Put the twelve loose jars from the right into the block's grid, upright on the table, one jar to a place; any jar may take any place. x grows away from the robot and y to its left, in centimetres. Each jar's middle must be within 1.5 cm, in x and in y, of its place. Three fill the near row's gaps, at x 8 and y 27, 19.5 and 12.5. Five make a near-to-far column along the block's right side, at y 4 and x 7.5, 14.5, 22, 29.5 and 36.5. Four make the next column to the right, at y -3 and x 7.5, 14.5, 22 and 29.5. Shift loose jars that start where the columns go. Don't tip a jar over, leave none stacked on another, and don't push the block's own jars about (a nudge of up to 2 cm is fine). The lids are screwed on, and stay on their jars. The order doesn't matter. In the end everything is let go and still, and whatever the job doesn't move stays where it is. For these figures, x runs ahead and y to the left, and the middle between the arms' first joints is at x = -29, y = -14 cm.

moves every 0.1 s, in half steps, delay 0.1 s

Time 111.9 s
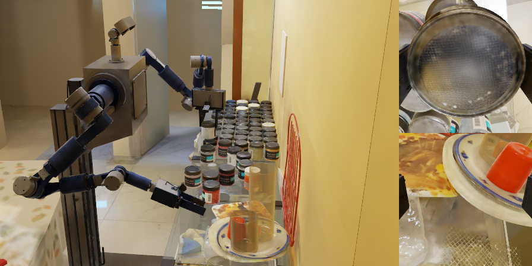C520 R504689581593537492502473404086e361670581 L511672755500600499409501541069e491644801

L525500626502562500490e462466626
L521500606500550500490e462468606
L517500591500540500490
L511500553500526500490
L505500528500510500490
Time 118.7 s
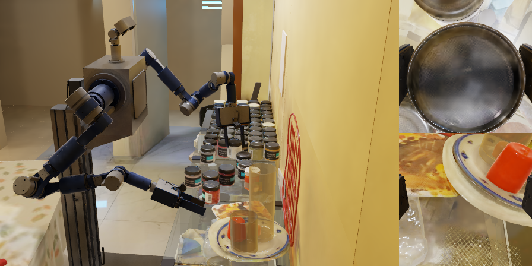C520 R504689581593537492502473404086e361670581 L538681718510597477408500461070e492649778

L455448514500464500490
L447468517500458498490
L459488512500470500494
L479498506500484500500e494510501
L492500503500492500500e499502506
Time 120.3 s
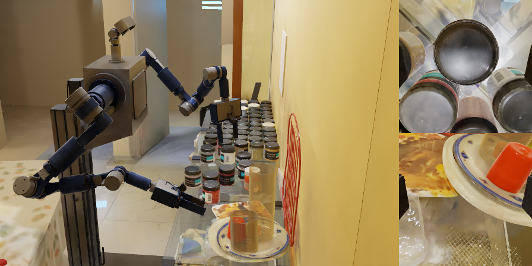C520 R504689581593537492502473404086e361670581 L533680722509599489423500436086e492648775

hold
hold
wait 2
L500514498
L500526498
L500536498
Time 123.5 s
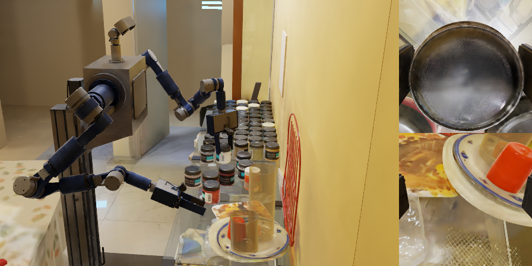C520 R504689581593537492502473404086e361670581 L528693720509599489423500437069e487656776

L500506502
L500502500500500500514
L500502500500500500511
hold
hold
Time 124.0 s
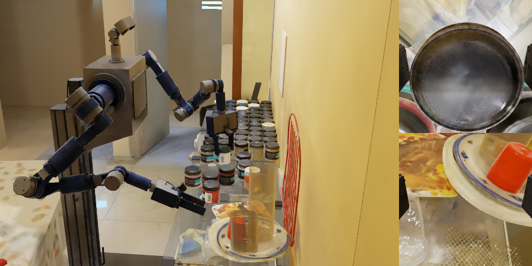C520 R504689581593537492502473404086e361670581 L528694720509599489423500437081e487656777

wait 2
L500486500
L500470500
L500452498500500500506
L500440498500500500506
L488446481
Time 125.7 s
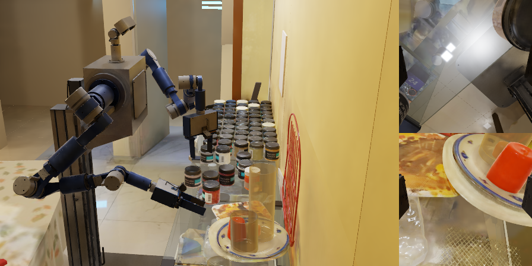C520 R504689581593537492502473404086e361670581 L499680676502600498423500436086e481642736

L448498423502502504500
L469498453e461484454
L485498475e469496469
L493500491
hold
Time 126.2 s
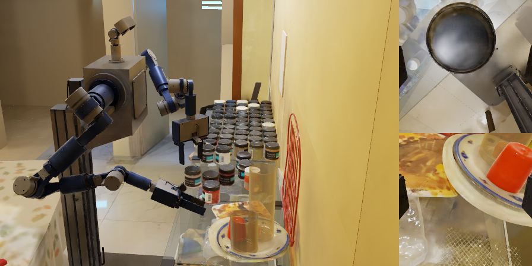C520 R504689581593537492502473404086e361670581 L490680662500600499423500437086e473636723

hold
hold
L504514500
L508526501
L508536501
L508542501502500500500e484520498
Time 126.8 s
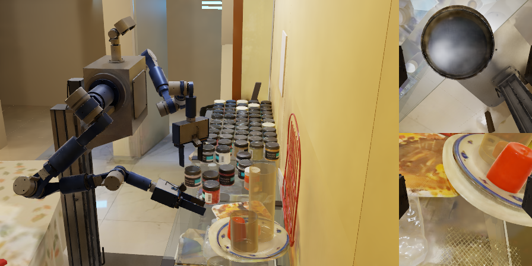C520 R504689581593537492502473404086e361670581 L491684662500600499422499437086e472638724

L504542500e478524496
L500542500
L498536500
L500528502
L500516500500500500464e481512494
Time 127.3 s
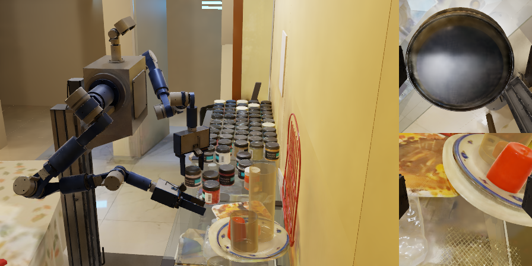C520 R504689581593537492502473404086e361670581 L491693662500600500422500437086e469642724

L500506500500500500464e477510488
L498502498500498502480
L498500500500498502480
L500500500500500500480
hold
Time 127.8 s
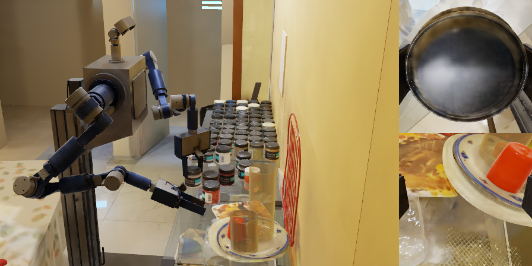C520 R504689581593537492502473404086e361670581 L492694662500600500423500436070e467644723

hold
L501490506
L503480512
L516474539500502500490
L524470564500504500490
L535482589500506500490e514538543
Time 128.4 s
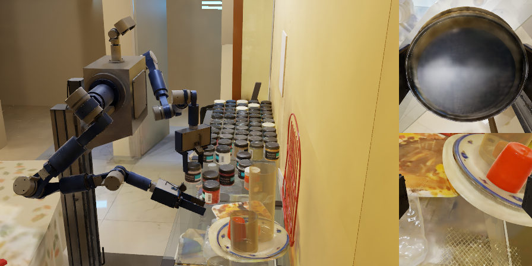C520 R504689581593537492502473404086e361670581 L494689670500600500422500438070e469647728

L540494603500506500490e515546555
L541502610502504500490
L541500610500506498490
L533500593500506500490
L528502578
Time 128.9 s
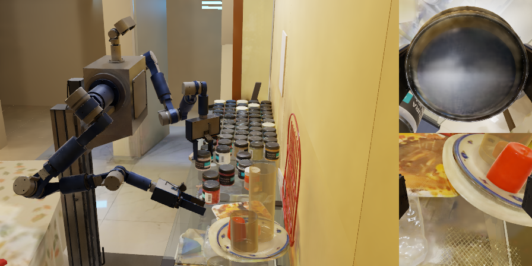C520 R504689581593537492502473404086e361670581 L504689697500600501419500442070e474655741

L519502546500502500490
L510500521
L503500508
Le509498509
Le509498507
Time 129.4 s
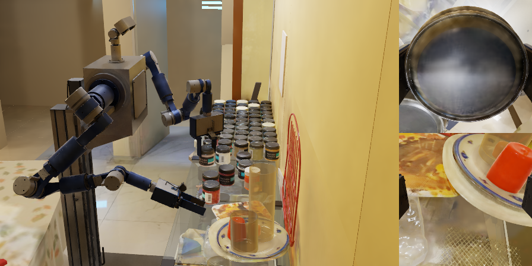C520 R504689581593537492502473404086e361670581 L506689703499600500418499443070e476658747

hold
hold
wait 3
L500506502
L501514506
L501522508
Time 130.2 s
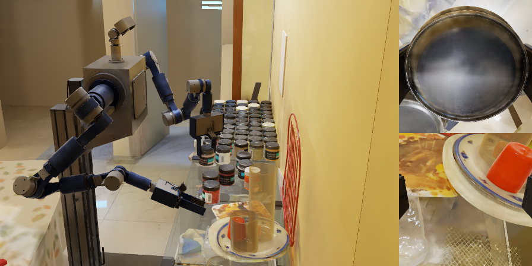C520 R504689581593537492502473404086e361670581 L507689703499600500418499443070e476658748

L501524508
L500518504
L500512502
L500506502500502500514
L500502500500502500512
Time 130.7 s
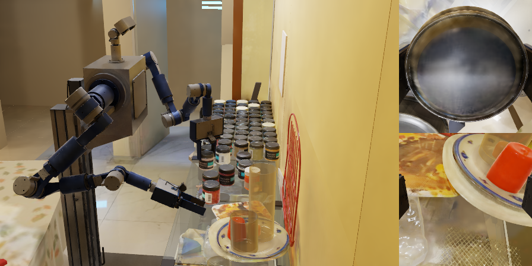C520 R504689581593537492502473404086e361670581 L507694704499600500418499443073e475660750

hold
hold
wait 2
L500486500
L500472500
L501454494500502498504
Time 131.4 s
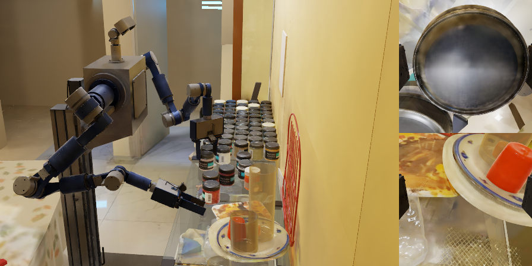C520 R504689581593537492502473404086e361670581 L507692705500600500417500444082e476659750

L500440484498504496500
L503446453491512493500
L505456425485522491500
L504476395479530490500e515472484
L504492377475536488500e511480489
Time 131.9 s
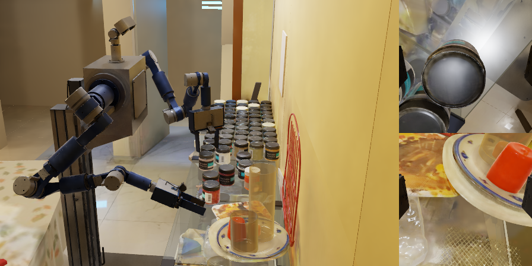C520 R504689581593537492502473404086e361670581 L508680693505600491411500454086e479652744

L505500371473538491500
L505500369471536493500
L505498369471538493500
L503498371471538495500
L503498371470536499500
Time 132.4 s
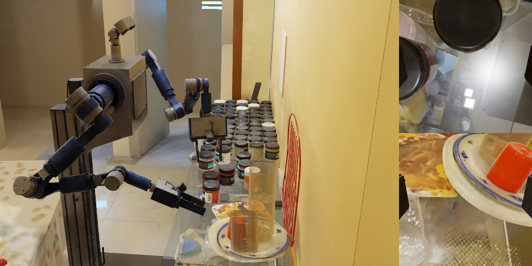C520 R504689581593537492502473404086e361670581 L509680658505593464401500488086e480647739

L503496371470536501500
L503496391476530502500
L501494409480524502500
L501496446488514501500
L499496474494506501500
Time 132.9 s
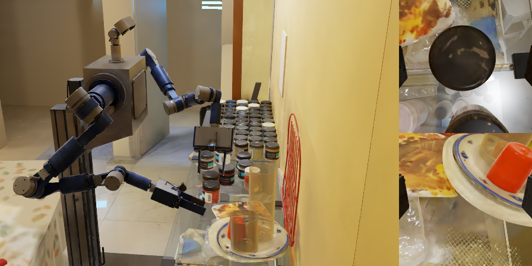C520 R504689581593537492502473404086e361670581 L510680631491583445401500516086e480637731

L499500490
hold
hold
hold
L502512500
L502526500
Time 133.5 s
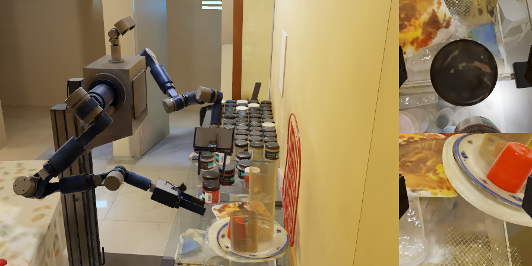C520 R504689581593537492502473404086e361670581 L510680628491582444402501518086e479636730

L502536500
L502542500
L500542500
L498542500
L500536500
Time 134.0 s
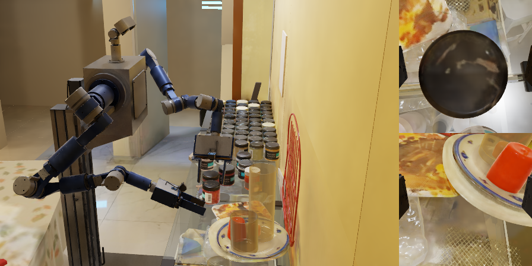C520 R504689581593537492502473404086e361670581 L509688628490582443402501518086e478638730

L500528500
L500514500500500502464
L498506500500500502464
L500502500500500500483
L500502502500500500483
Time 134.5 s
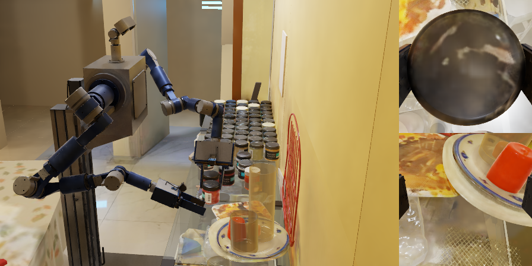C520 R504689581593537492502473404086e361670581 L510693628490582443402500518068e478639730

L500500500500500500483
hold
L500484500
L500470502
L500446502
L500426498
L500422498
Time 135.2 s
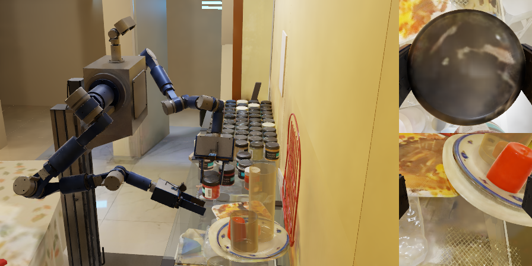C520 R504689581593537492502473404086e361670581 L510687629490583445402500518068e479637730

L500424498
L502446498
L502466498
L502484500
L502494502
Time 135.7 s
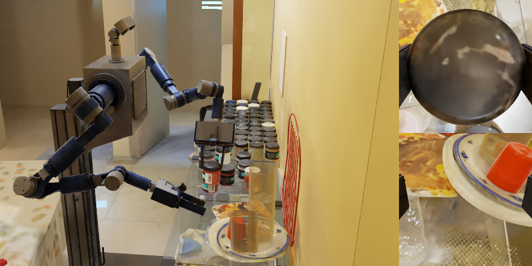C520 R504689581593537492502473404086e361670581 L510673629490583445402500518068e481632729

L510498517498486500490
L519500532498474500490
L534504561500456500490
L548502584500440500490
L558504597500432498490e494570559
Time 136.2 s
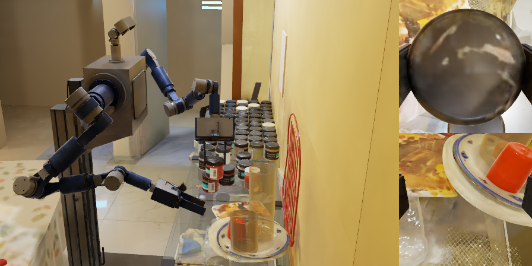C520 R504689581593537492502473404086e361670581 L515671638504582443400499492068e480642735

L562504602500426500490e493556549
L569502604500426500490
L573502605502426498490
L577500603502426498490
L580500603500426498490
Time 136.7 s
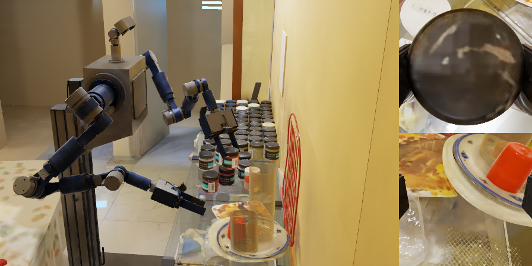C520 R504689581593537492502473404086e361670581 L533673665539583460428500430068e478654744

L586500602500426500490
L591500604500424500490
L596496601500424498490
L600496601502426498490
L602494598502426498490
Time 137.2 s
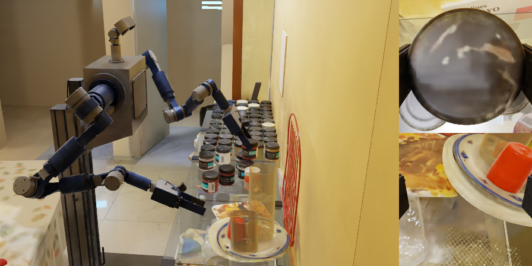C520 R504689581593537492502473404086e361670581 L560674696556583500498501400068e480648743

L604490596500428498490
L590490581500440498490e547406491
L577490567500450498490e543396492
L548490539500470498490
L524488516500488498490
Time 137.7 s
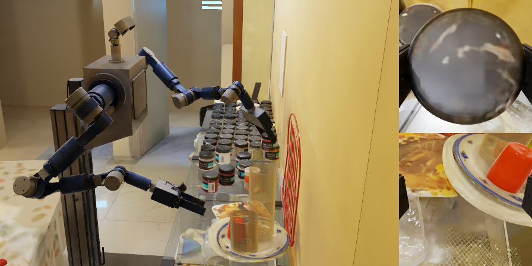C520 R504689581593537492502473404086e361670581 L580674715549583527547501412068e489630740

L508494503
L504496502
hold
hold
L500508500500494500490
L498518500500486500490
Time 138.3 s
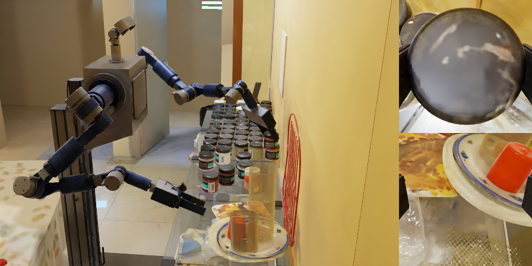C520 R504689581593537492502473404086e361670581 L581674716549583528550501413068e490627739

L498540500500492500490
L500558498
L500568500
L500570500
L500554500
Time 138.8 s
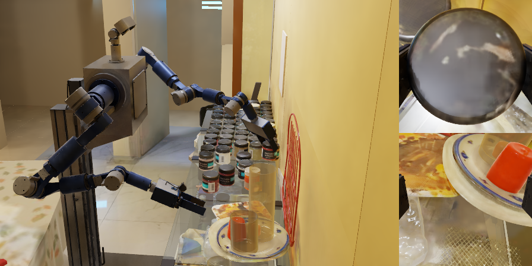C520 R504689581593537492502473404086e361670581 L580687715547583530553501415068e489627737

L500538500
L502522500
L500512500
L500504500500500500514
L500502500500500500512
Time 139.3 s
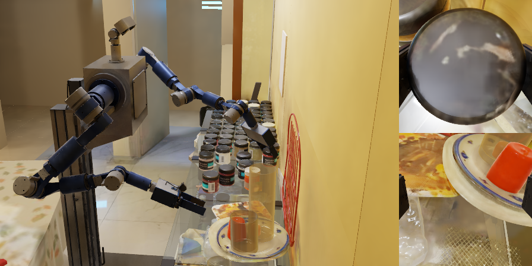C520 R504689581593537492502473404086e361670581 L581694716548582531554500416075e488629737

hold
hold
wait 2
L500486500
L498472500
L483454494497500506506
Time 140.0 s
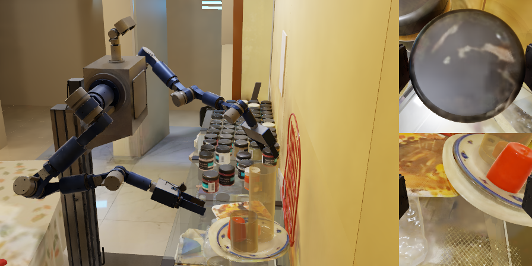C520 R504689581593537492502473404086e361670581 L581692715548582530554500416080e488629737

L469442487493498513506
L441448476486498521500
L418458466481498528500
L406480463479496532500
L402496461477496534500
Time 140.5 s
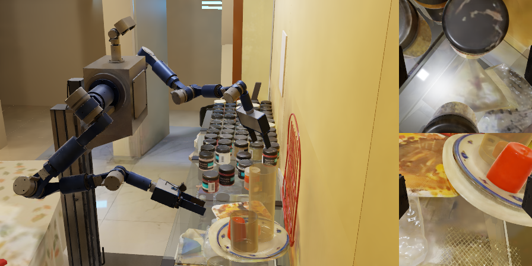C520 R504689581593537492502473404086e361670581 L564680709529594520556501417085e488627736

L414500466481498528500
L429502471484498524500
L456504482489500515500
L479500492495500507500e503506506
L492500497e505502508
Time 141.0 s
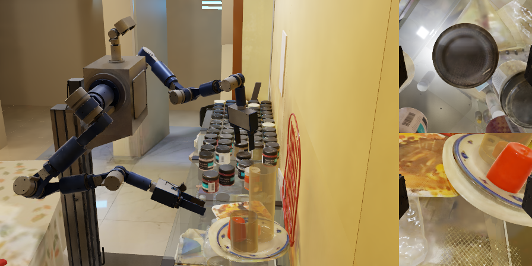C520 R504689581593537492502473404086e361670581 L549679702512599508556500417085e485629734

hold
hold
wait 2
L500514502
L502528502500496500500
L502538502
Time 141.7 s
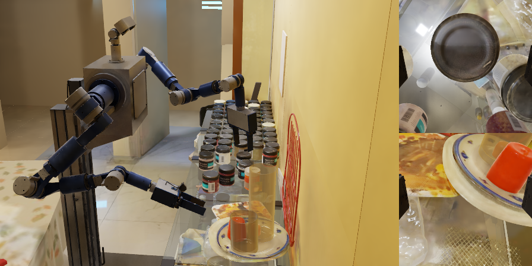C520 R504689581593537492502473404086e361670581 L548681702511599507557500418085e485630735

L500542502500496500500
L498544500
L500542500
L500534500
L500528502
